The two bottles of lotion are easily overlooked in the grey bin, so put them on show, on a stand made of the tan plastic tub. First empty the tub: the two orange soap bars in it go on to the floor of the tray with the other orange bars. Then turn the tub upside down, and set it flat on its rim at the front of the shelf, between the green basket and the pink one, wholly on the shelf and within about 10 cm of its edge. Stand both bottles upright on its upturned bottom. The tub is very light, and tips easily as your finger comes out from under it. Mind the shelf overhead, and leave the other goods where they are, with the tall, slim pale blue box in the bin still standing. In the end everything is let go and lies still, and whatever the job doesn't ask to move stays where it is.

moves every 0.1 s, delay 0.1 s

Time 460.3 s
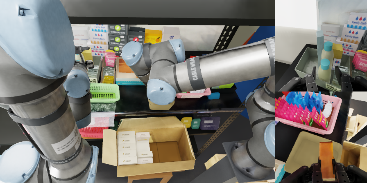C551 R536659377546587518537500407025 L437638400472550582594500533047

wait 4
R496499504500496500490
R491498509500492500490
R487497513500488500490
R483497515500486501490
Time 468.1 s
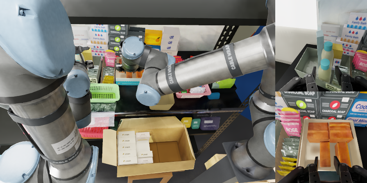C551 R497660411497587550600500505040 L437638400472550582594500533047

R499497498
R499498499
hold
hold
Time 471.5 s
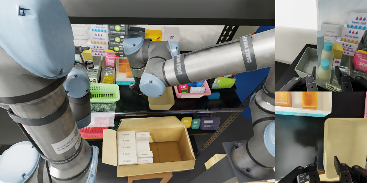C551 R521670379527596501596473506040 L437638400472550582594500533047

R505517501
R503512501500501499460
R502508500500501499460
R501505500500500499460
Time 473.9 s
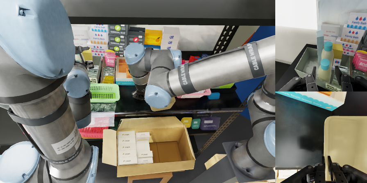C551 R522672374527596508592472529010 L437638400472550582594500533047

R498499484501478501490
R498499483500476501490
R498499482500474501490
R497499480500470500490
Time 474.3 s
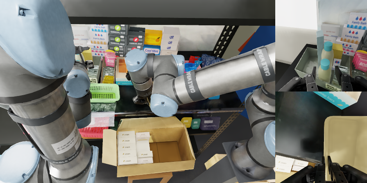C551 R522672369524596514583472549010 L437638400472550582594500533047

R497499480500468500490
R498499484500474500490
R498499485500474500490
R498499485500475500490
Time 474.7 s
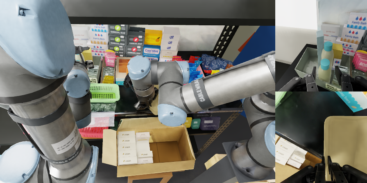C551 R521672365520596519569472567010 L437638400472550582594500533047

R498499487500478500490
R498499487500477501490
R498499488500477501490
R498498489501478501490
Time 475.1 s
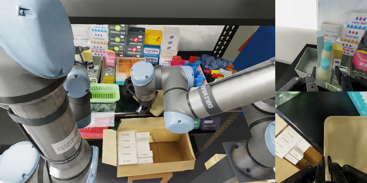C551 R521672362517596522557473577010 L437638400472550582594500533047

R498498489501478500490
R498498490501478500490
R498499490500479500490
R498499492500482500490
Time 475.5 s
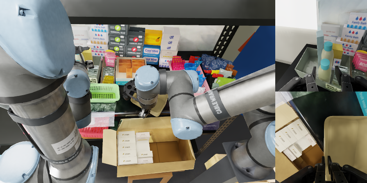C551 R521672359512596525542472586010 L437638400472550582594500533047

R498499492500483500490
R498499493500483500490
R499499493500483500490
R499499494500484501490
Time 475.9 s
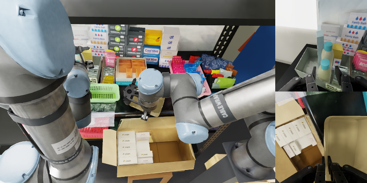C551 R520672357509596526528472592010 L437638400472550582594500533047

R499499495500487501490
R499500496500488501490
R499500496500488500490
R499501496500488500490
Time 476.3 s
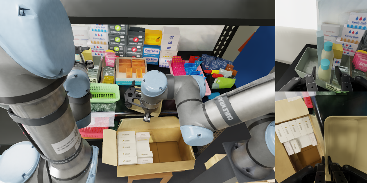C551 R520672357506596527519473594010 L437638400472550582594500533047

R499501496500487500490
R498501496500487500490
R498501497500488500490
R498501497500488500490
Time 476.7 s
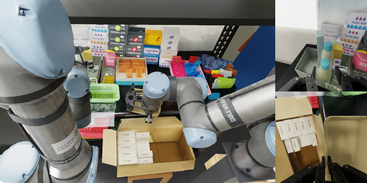C551 R520672356503596527509473596010 L437638400472550582594500533047

R499502498501487501490
R499502498501485501490
R499502498501484501490
R499502498500486500490
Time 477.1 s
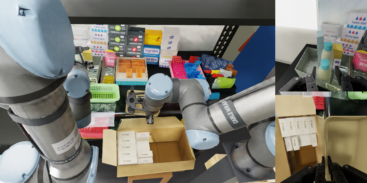C551 R520673355500596528499472596010 L437638400472550582594500533047

R499501498500490500490
R499501499500494500490
R499501499500497500490
hold
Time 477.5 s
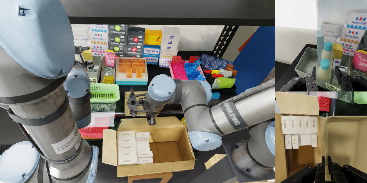C551 R520673355498596528491472596010 L437638400472550582594500533047

hold
hold
hold
hold
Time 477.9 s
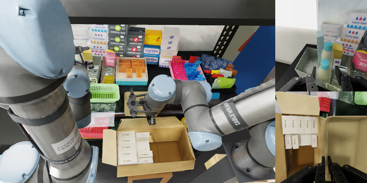C551 R520674355498596528491472596010 L437638400472550582594500533047

hold
R500501500
R500503500
R500502500500500500528
R500502500500500500528
R500501500500500500528
R500501500500500500528
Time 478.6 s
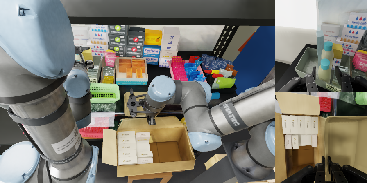C551 R520674355498596528491472596016 L437638400472550582594500533047

R500500500500500500521
R500500500500500500508
hold
hold
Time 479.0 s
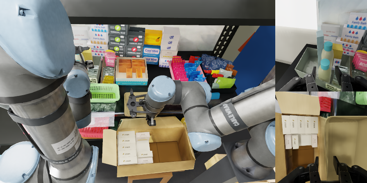C551 R520674355498596528491472596038 L437638400472550582594500533047

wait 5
R500500501508500501518
R500501502516500502518
R500501503524500503535
R500501503529500504535
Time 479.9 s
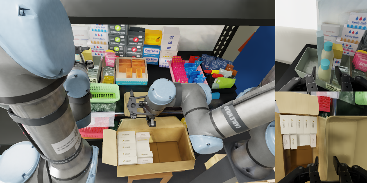C551 R520674355497593538491462592052 L437638400472550582594500533047

R499500503532500504539
R499500503533500504531
R499500504534500504522
R499499504534500504514
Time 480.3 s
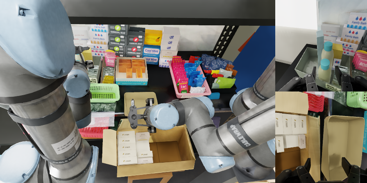C551 R520675356495579561493439579085 L437638400472550582594500533047

R499499504534500504505
R498499504534499504500
R498499504534499504500
R498499504534499504500
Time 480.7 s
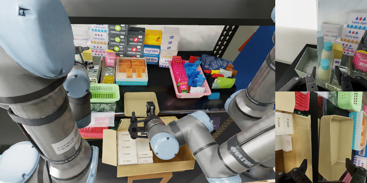C551 R520675357494561579494421561087 L437638400472550582594500533047

R498499503526499503500
R497499502525499503500
R498499502525499503500
R498499502521499503500
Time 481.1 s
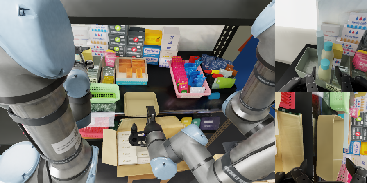C551 R520675358492539592496408538087 L437638400472550582594500533047

R498499502522499503500
R498499503523499503500
R498500502521499503500
R498500503522500503500
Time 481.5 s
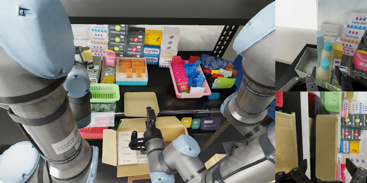C551 R520675359492523597498403523087 L437638400472550582594500533047

R498500502522500503500
R498500502521500502500
R498499502516499502500
R498499501511499501500
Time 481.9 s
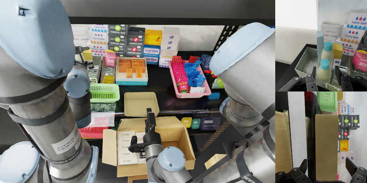C551 R520675359492505600500400505087 L437638400472550582594500533047

R499500500506499501500
hold
hold
hold
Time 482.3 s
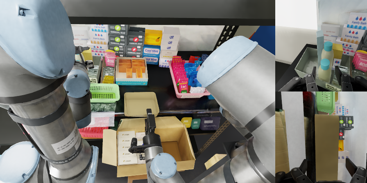C551 R520674360491500600500400500087 L437638400472550582594500533047

hold
hold
hold
hold
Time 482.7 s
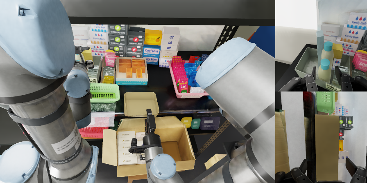C551 R520675359491500600500400500087 L437638400472550582594500533047

R500500500500500500460
R500500500500500500460
R500500501500500499460
R500500501
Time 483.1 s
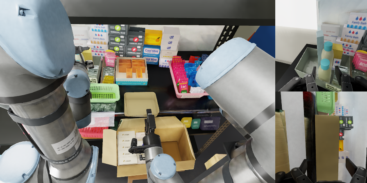C551 R519675359491500600500400500077 L437638400472550582594500533047

R500500501500500500460
R500499501500500500460
R500499501500500500460
R501499501500500500460
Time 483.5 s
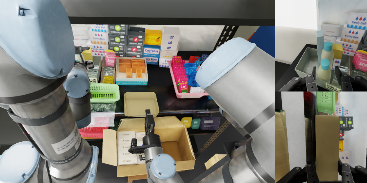C551 R519675360491500600500400500046 L437638400472550582594500533047

R500499500500500500460
R500500500500500500460
R500500500500500500460
hold
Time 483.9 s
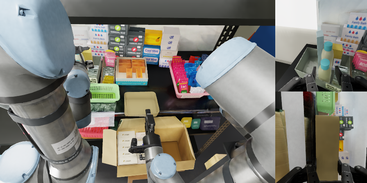C551 R519674360491500600500400500046 L437638400472550582594500533047

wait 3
R500498499
R500495499
R500483499
R500471500
R500460500
R500453500
R500462500
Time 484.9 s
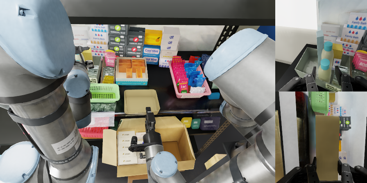C551 R519667360491500600500400500046 L437638400472550582594500533047

R500473500
R501485500
R501492500
R501497500
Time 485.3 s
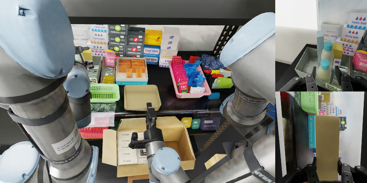C551 R519660360491500600500400500046 L437638400472550582594500533047

hold
R500502499
R500503499
R500503499
R500503500
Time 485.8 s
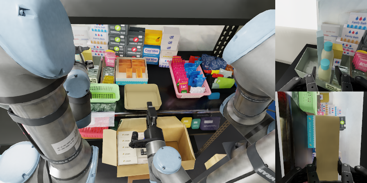C551 R520660360491500600500400500046 L437638400472550582594500533047

R500503500
hold
hold
hold
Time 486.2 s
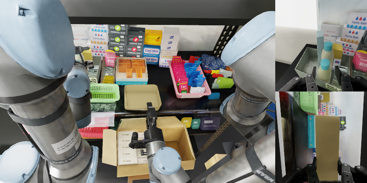C551 R520661360491500600500400500046 L437638400472550582594500533047

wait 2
R499499500498500522490
R499499500495500543490
R499499500493500563490
R500499500492500576490
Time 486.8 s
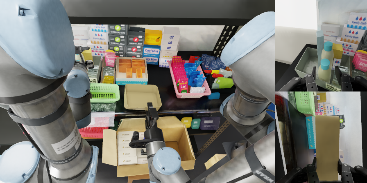C551 R519661360491500600528404502046 L437638400472550582594500533047

R500499500491500583490
R500499500491500587490
R500499500491500588490
R500499500490500589490
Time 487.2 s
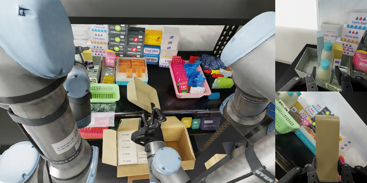C551 R520661360491500600583444508046 L437638400472550582594500533047

R499500500490500591490
R499500500490500592490
R499500500490500593490
R499500500490500594490
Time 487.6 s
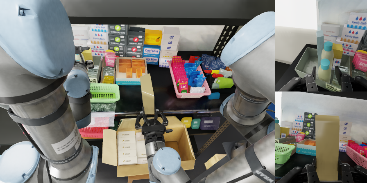C551 R519661359491500600600503509046 L437638400472550582594500533047

R499499500490500595490
R500499500490500596490
R500499501490500597490
R500500501490500598490
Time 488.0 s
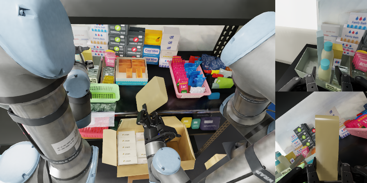C551 R519661359491500600573568507046 L437638400472550582594500533047

R498505500492501582490
R496511500493501566490
R494517500495502550490
R493520500497502536490
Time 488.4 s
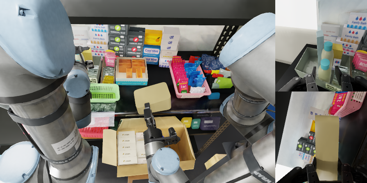C551 R519662359491500600519598502046 L437638400472550582594500533047

R493522500498502522490
R493523500499501513490
R493523500499501507490
R493524500500501503490
